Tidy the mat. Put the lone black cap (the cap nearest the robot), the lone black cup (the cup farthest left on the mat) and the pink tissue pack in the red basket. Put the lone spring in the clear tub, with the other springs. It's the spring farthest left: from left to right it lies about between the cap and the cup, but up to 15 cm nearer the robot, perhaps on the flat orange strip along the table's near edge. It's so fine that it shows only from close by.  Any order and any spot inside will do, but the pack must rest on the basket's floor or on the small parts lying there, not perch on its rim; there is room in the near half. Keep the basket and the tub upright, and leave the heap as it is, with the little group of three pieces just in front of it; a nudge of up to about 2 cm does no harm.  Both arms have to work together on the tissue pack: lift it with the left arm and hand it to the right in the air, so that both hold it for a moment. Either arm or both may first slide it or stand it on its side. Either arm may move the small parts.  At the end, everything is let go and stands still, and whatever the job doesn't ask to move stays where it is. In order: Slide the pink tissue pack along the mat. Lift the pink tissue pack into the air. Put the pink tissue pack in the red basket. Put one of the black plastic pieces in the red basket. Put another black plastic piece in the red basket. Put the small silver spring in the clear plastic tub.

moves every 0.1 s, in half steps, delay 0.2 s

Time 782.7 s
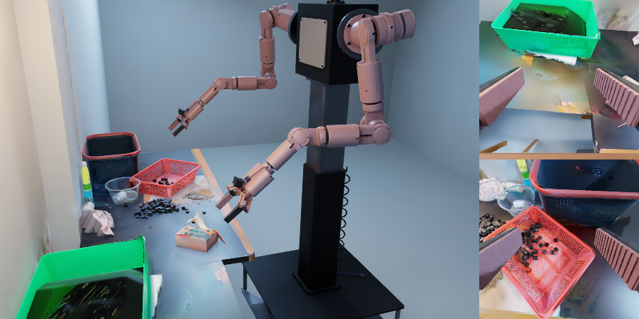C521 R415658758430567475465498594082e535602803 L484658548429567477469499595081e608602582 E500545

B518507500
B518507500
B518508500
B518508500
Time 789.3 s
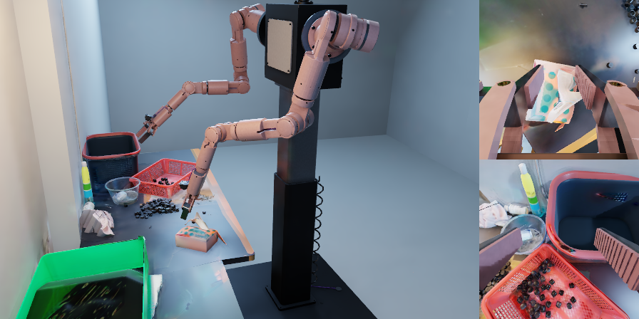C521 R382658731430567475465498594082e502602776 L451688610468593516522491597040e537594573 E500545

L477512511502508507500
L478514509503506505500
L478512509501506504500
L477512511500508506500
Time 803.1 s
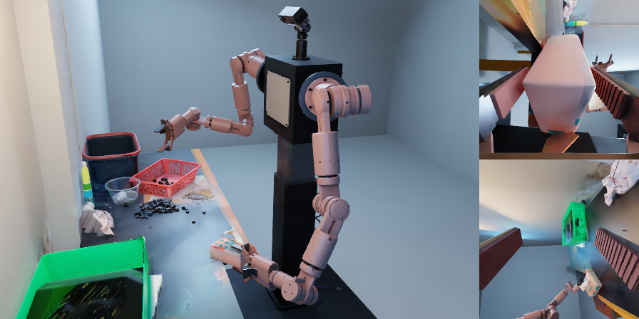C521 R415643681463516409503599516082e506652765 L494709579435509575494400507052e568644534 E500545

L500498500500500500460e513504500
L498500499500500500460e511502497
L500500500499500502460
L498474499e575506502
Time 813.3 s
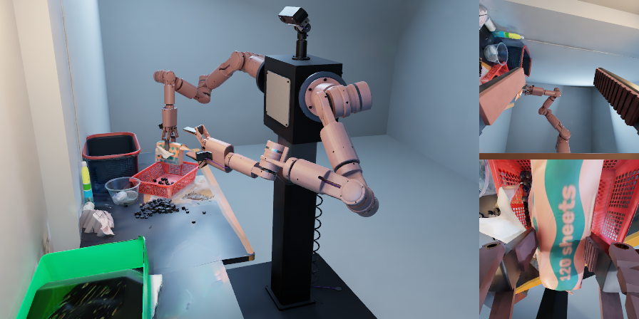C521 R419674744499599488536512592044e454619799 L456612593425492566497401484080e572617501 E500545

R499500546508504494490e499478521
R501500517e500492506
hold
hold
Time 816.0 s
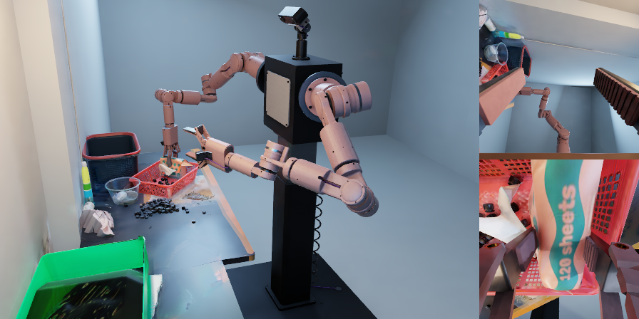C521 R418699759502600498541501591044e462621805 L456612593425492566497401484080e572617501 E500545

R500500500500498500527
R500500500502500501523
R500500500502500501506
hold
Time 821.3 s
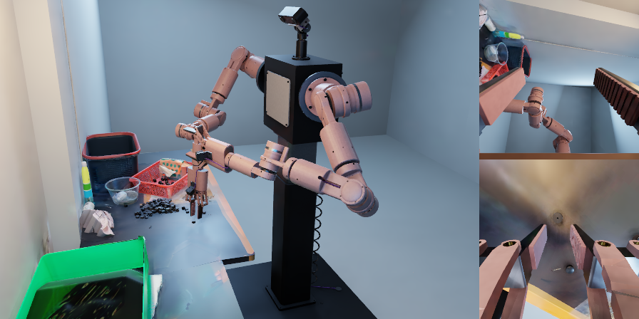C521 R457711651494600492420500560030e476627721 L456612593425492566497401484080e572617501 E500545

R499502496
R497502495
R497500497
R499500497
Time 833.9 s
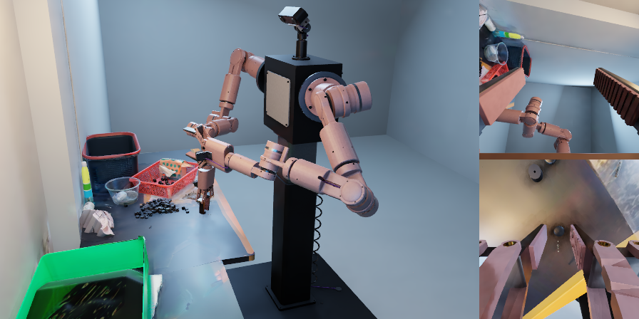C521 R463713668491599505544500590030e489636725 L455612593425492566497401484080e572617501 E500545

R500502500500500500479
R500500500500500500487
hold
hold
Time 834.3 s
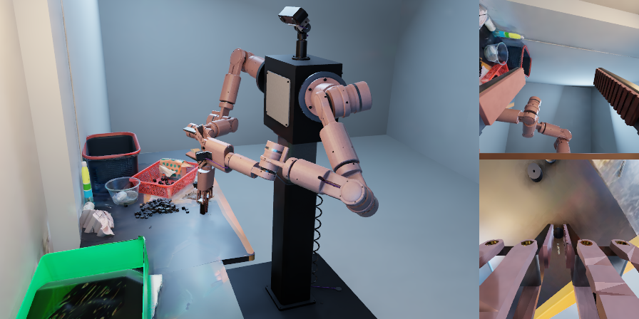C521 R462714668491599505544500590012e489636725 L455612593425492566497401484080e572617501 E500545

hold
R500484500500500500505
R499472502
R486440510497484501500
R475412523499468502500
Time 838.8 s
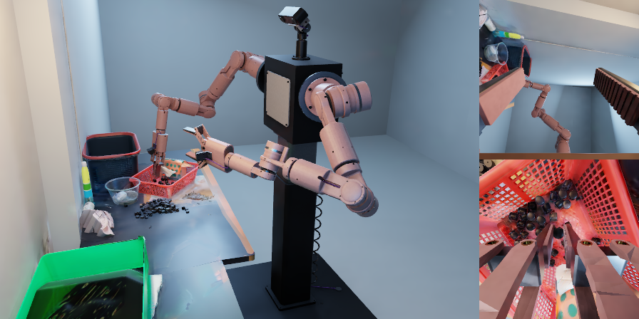C521 R403699730486598489438500578012e461633780 L455612593425492566497401484080e572617501 E500545

R499518497
R497524497
R499528497
R499520497
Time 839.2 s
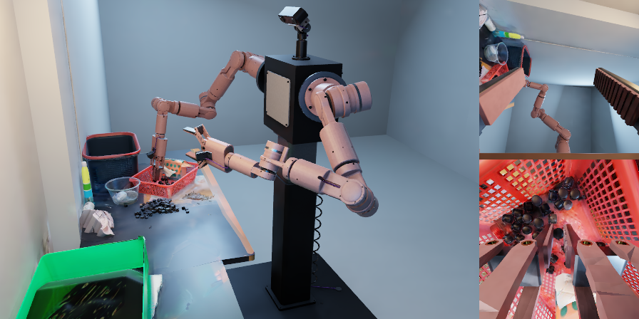C521 R402704729486598489438500578012e462634778 L455612593425492566497401484080e572617501 E500545

R501506498499502497518
R500500500498502499518
R500500500500500500513
hold
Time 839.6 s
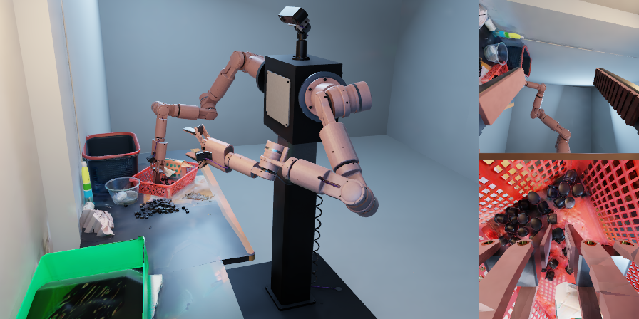C521 R402707729487598489438501579027e463635778 L455612593425492566497401484080e572617501 E500545

hold
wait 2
R506454506
R511408510
R515400492502490501500
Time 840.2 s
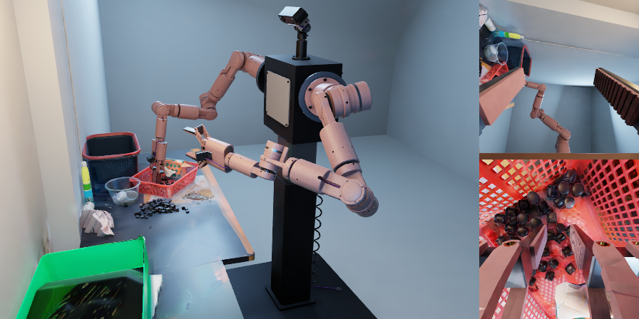C521 R404704729488599489438501578029e461634778 L455612593425492566497401484080e572617501 E500545

R525406475505480497500
R535414459505478497500
R544422449505478497500
R550426445505478497500
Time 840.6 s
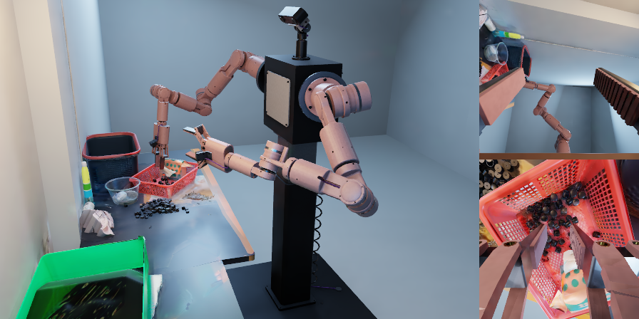C521 R410684726491599491429500571029e455629776 L455612593425492566497401484080e572617501 E500545

R553430442505478497500
R528462465503488499500
R504490489
hold
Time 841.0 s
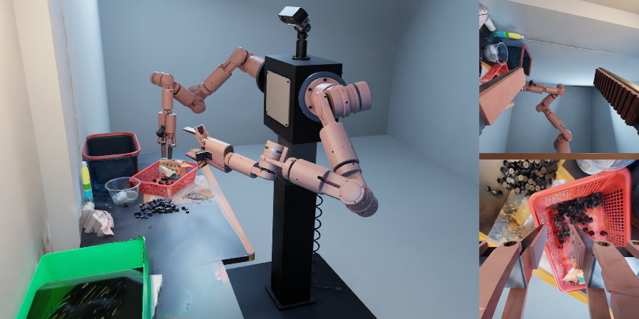C521 R419671716494600493420499560029e450624768 L455612593425492566497401484080e572617501 E500545

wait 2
R504508493e504504495
R521534469500500494500e516516478
R545564441501498490500e530528455
R570586418504496489500e547538436
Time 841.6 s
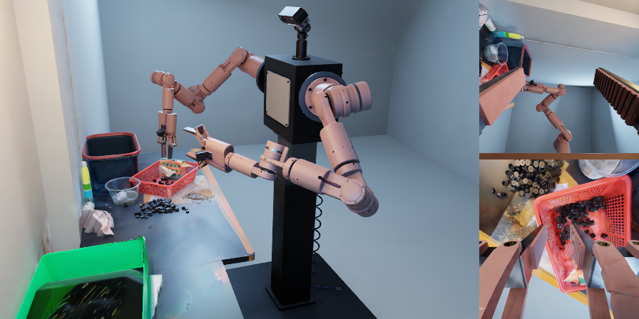C521 R420672713495600493420500560029e450625764 L456612593425492566497401484080e572617501 E500545

R591598404504492489500e561540423
R612602392503486491500e572538417
R625596392506482494500e580530413
R628578393505478497500e582520413
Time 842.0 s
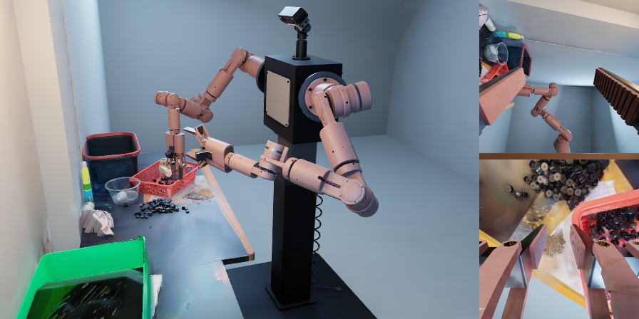C521 R435692696502600496418504557029e461632751 L455612593425492566497401484080e572617501 E500545

R623560402504478501500e580510423
R608540416501480504500e570502437
R583522435499482504500e553498454
R551510462499488502500e532498473
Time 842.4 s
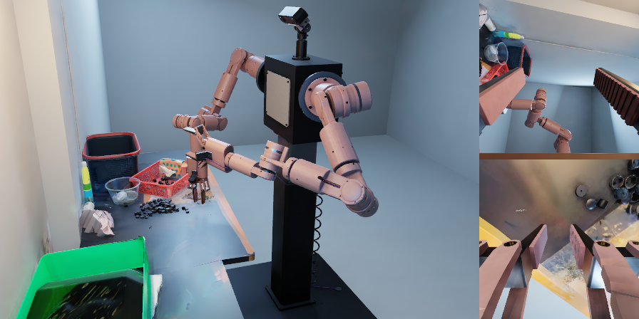C521 R461708674502600500410502544029e477636735 L455612593425492566497401484080e572617501 E500545

R520502485e512498489
R505500497
hold
hold
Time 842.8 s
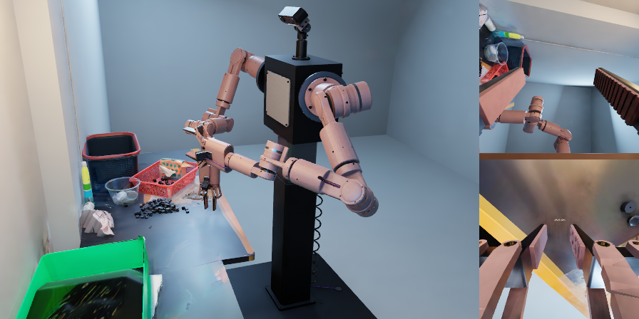C521 R470710667501600500407500537029e483636729 L455612593425492566497401484080e572617501 E500545

hold
R499500497
R497500497
R497502495
R497502495
R497502495
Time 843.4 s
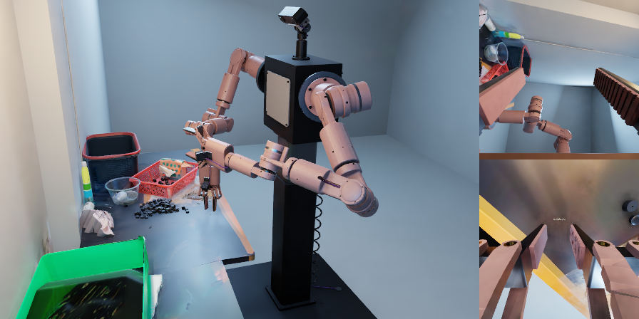C521 R470711668501600501407500537029e483636729 L455612593425492566497401484080e572617501 E500545

R497502497
R497500497
R497500497
R499502497
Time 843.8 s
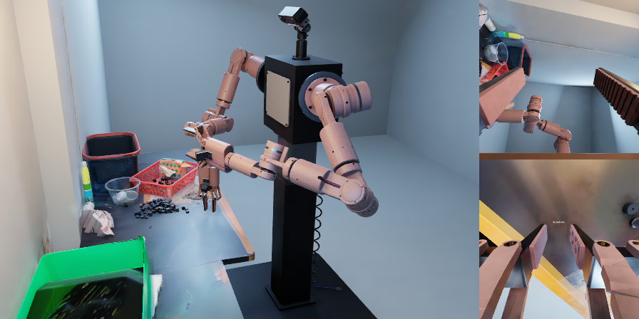C521 R469712667501600501407500538029e483636728 L455612593425492566497401484080e572617501 E500545

R499504497
R499504497
R499504497
R499504497
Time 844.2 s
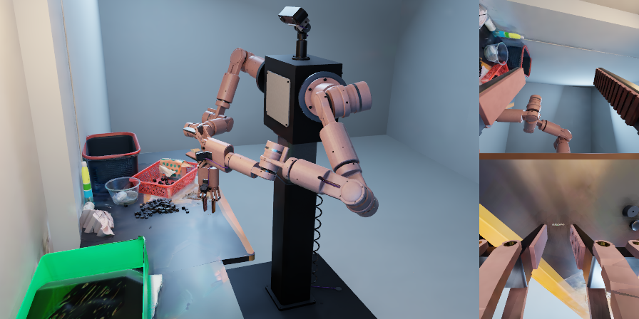C521 R469713666501600501407500538029e483635728 L455612593425492566497401484080e572617501 E500545

R499504497
R499504497
R500504500
R500504500
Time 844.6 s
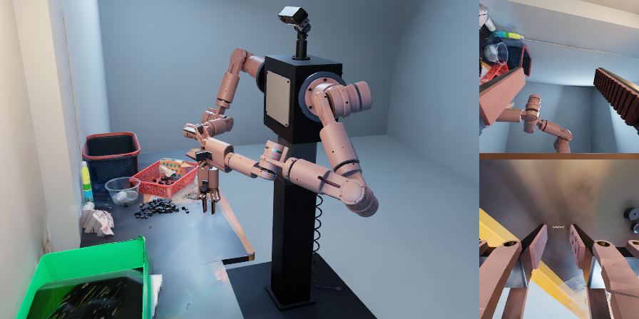C521 R469713666501600501407500538029e483635727 L455612593425492566497401484080e572617501 E500545

R500504500
R500504500
hold
R500502500
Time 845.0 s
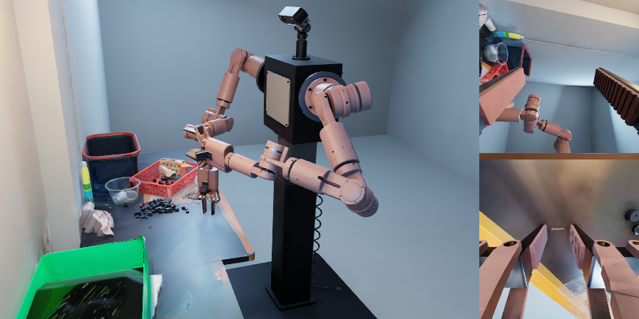C521 R468714666501600501407500538029e483635727 L455612593425492566497401484080e572617501 E500545

R500504500
hold
R500502500
R500504500
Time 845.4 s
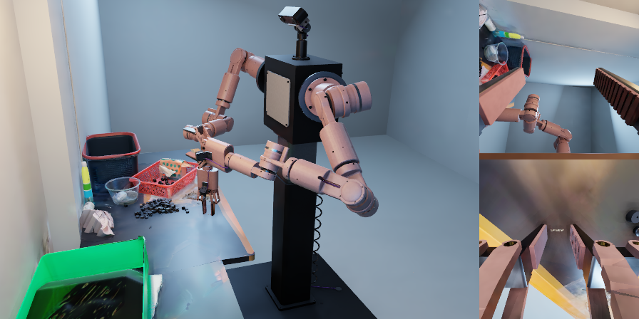C521 R468715665500600500407500538029e483635727 L455612593425492566497401484080e572617501 E500545

hold
R500502500
R500500500
R500500500
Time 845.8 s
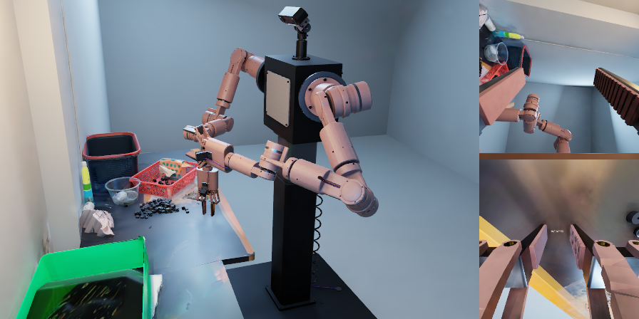C521 R468715665500600500407500537029e484635727 L455612593425492566497401484080e572617501 E500545

hold
R500498500
R499496502
hold
R500500500500500500481
R500500500500500500481
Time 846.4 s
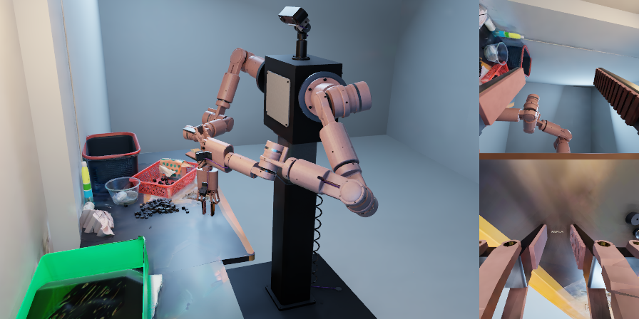C521 R468715665500600500407500537029e484635727 L455612593425492566497401484080e572617501 E500545

R500498500500500500488
hold
hold
hold
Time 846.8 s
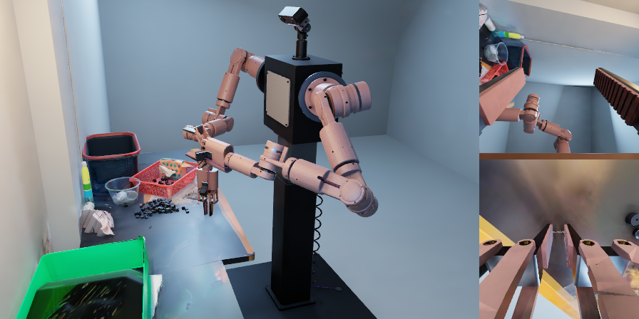C521 R468715665500600500407500537014e484635727 L455612593425492566497401484080e572617501 E500545

R500498500500500500506
R500496500
R500484500
R500470500
R484440505497510503500
R469412511494520506500
R451410515491522509500
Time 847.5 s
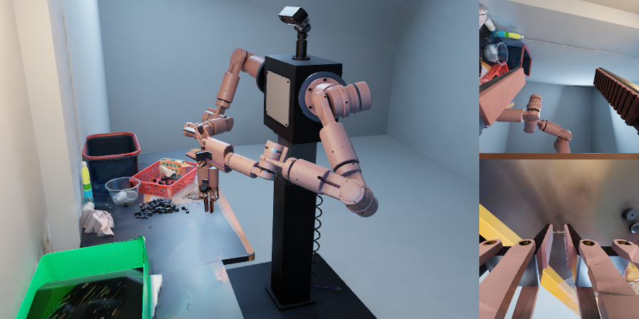C521 R468710666501600500408501538014e483635728 L455612593425492566497401484080e572617501 E500545

R439418524491520508500
R431426530491520508500
R427428530491522508500
R424432532491524508500
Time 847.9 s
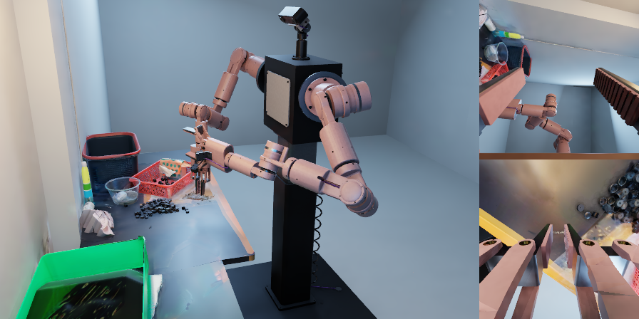C521 R458692670495600495415498553014e477634731 L455612593425492566497401484080e572617501 E500545

R422434531491522508500
R454462516496512505500
R489490503
hold
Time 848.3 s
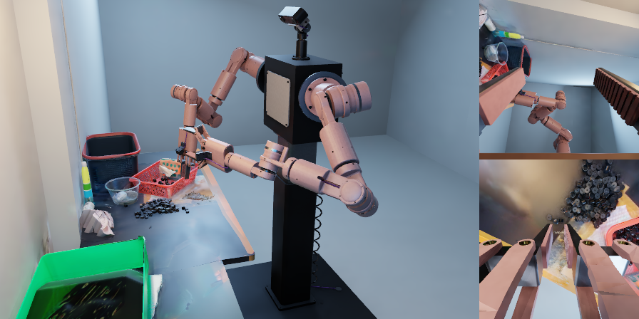C521 R442678676488599490424498565014e470632734 L455612593425492566497401484080e572617501 E500545

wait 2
R482506503500502500500e494498506
R439522513497508501500e479496520
R387540530496516501500e464494539
R341550553495522503500e449486551
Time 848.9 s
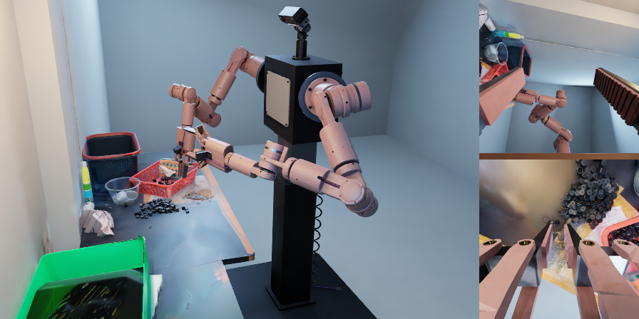C521 R436679677487599489427498568014e466631737 L455612593425492566497401484080e572617501 E500545

R314550577494528506500e444482561
R311538593491530509500e448476563
R325524602490530511500e453476558
R360512597492526510500e463476549
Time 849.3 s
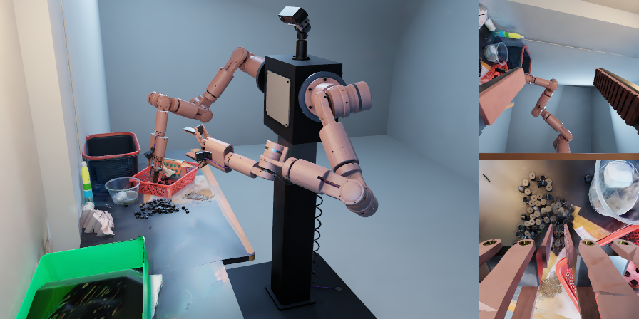C521 R403689689482598487439500579014e458629746 L455612593425492566497401484080e572617501 E500545

R415502560496516507500e478484528
R468500525499506502500e491492509
R497498503
hold
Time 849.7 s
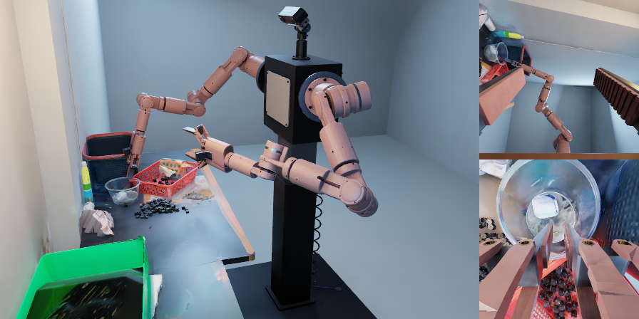C521 R378691705474595485453500588014e451625755 L455612593425492566497401484080e572617501 E500545

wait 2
R496512499
R493522496
R494526494
R494526494
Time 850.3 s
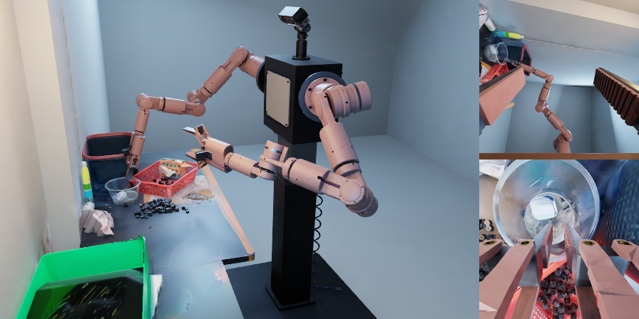C521 R377693705474595485453501588014e451624754 L455612593425492566497401484080e572617501 E500545

R497522495
R496520494
R493524496
R493526496
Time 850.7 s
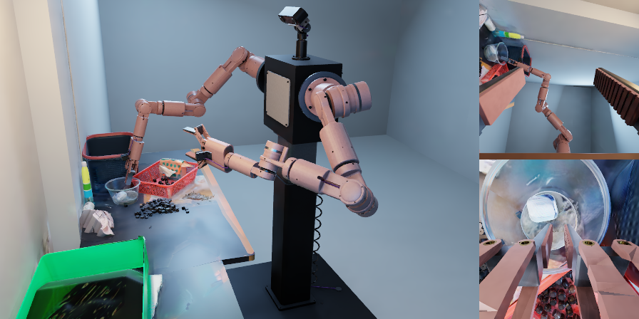C521 R375699704474595485453501588014e451624752 L455612593425492566497401484080e572617501 E500545

R495526496
R495522496
R497510497499500502517
R501500498499500502517
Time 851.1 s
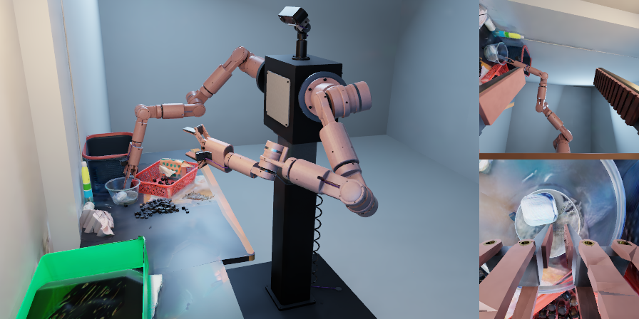C521 R374704703474595485453500588014e451624750 L455612593425492566497401484080e572617501 E500545

R502500501500500500511
hold
hold
hold
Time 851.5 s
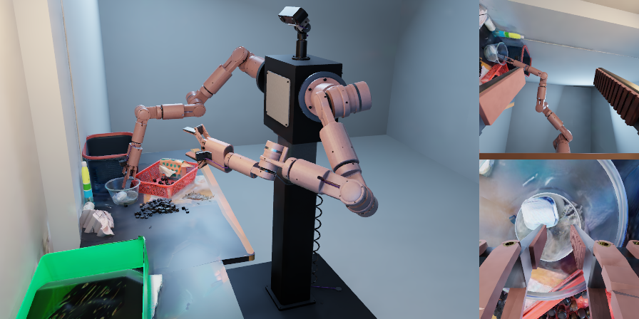C521 R373704702472595485452500588030e451624750 L455612593425492566497401484080e572617501 E500545

hold
R513456506
R525412513
R530404516
R539408517
R539410515
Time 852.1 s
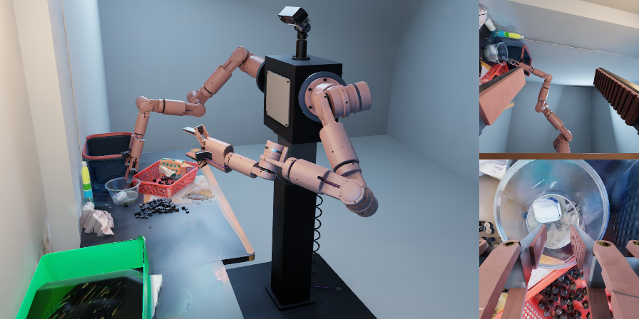C521 R379689704473595485452501588030e451625754 L455612593425492566497401484080e572617501 E500545

R539410515
R520448509
R499488502
hold
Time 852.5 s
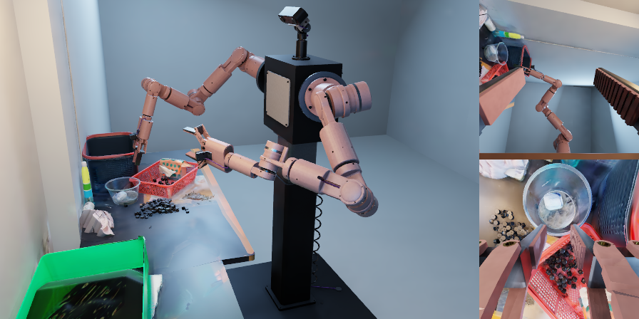C521 R387673707473595485452500588030e450624759 L455612593425492566497401484080e572617501 E500545

hold
hold
hold
hold
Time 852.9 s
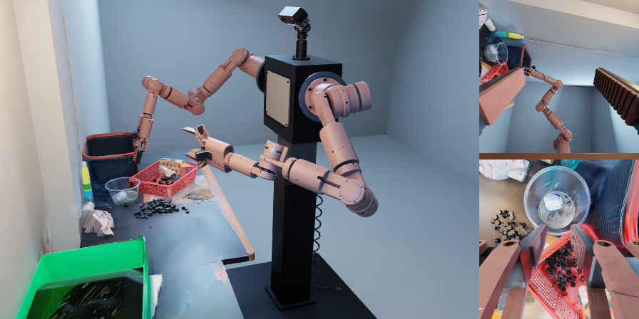C521 R387673707473595485452500588030e450624759 L455612593425492566497401484080e572617501 E500545

hold
hold
hold
hold
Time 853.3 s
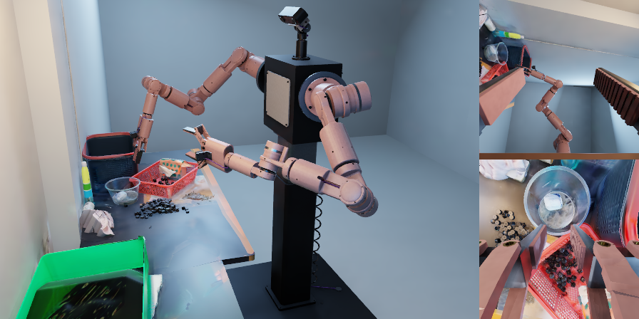C521 R387673707473595485452500588030e450624759 L455612593425492566497401484080e572617501 E500545

hold
hold
hold
hold
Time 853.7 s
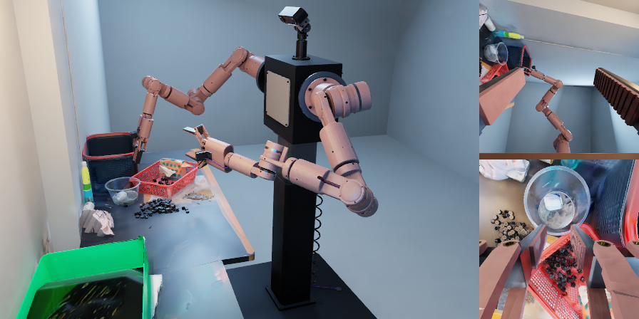C521 R387673707473595485452500588030e450624759 L455612593425492566497401484080e572617501 E500545

done
